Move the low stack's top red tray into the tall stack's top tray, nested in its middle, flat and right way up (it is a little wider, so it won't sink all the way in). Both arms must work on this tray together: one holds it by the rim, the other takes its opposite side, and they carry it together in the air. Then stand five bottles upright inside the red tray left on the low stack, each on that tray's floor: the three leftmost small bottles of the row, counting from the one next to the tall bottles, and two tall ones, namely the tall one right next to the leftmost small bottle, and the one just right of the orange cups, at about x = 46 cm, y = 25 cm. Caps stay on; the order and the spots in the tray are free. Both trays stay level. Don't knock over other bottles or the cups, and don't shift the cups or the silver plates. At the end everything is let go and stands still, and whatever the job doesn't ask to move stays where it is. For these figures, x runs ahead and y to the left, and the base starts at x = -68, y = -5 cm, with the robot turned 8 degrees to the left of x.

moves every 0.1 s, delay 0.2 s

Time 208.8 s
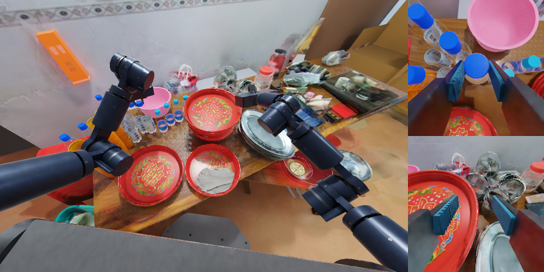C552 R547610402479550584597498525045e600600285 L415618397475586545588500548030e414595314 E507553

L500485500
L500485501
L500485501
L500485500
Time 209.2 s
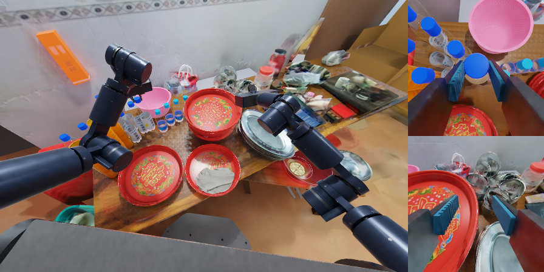C552 R547610402479550584597498525045e600600285 L414612397475586545588500548030e414592315 E507553

L500486500
L500492501
L500497501
hold
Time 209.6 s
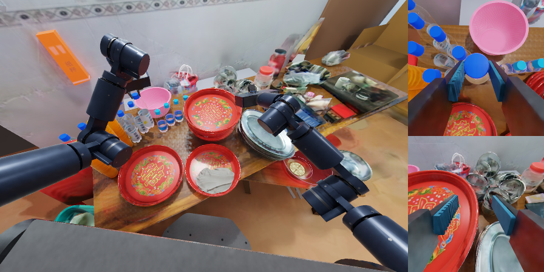C552 R547610402479550584597498525045e600600285 L414607397475586545588500548030e414589317 E507553

hold
L501499500e500499500
L501500500499503500490e498498501
L502501500498506500490e495498502
L502501500497508500490e491499502
L503501499497511500490e488499502
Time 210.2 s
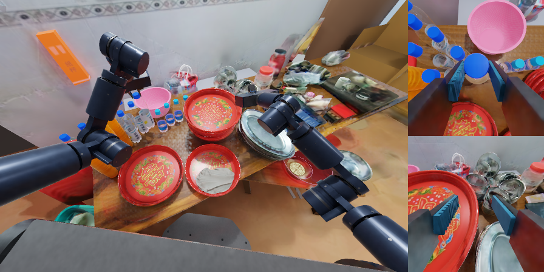C552 R547610402479550584597498525045e600600285 L416607397478586545590501543030e413588317 E507553

L504501499497514499490e486499502
L506502498496517499490e484499502
L506501496496519500490e481498503
L506499494496521500490e479497503
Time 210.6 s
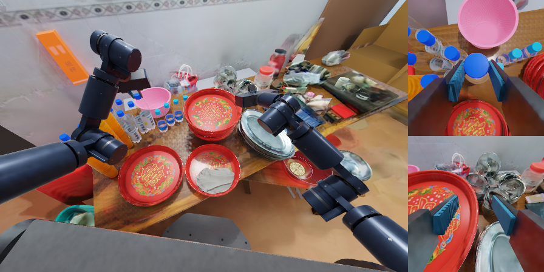C552 R547610402479550584597498525045e600600285 L418608397488589544597502523030e408588318 E507553

L508499492496523500490e478497502
L509498489497525500490e476497501
L508497486497528500490e474496501
L509496482497529501490e474495500
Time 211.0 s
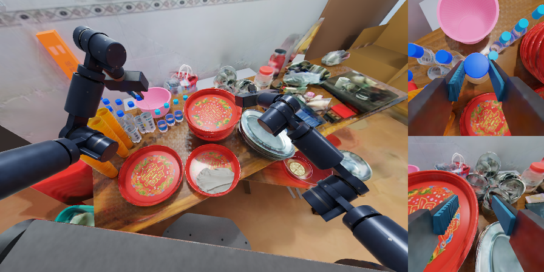C552 R547610402479550584597498525045e600600285 L421607393503591541599502487030e398586319 E507553

L509495478498530501490e473495499
L508495475499531501490e472495498
L507495471499532501490e471494497
L507494467499533501490e472492496
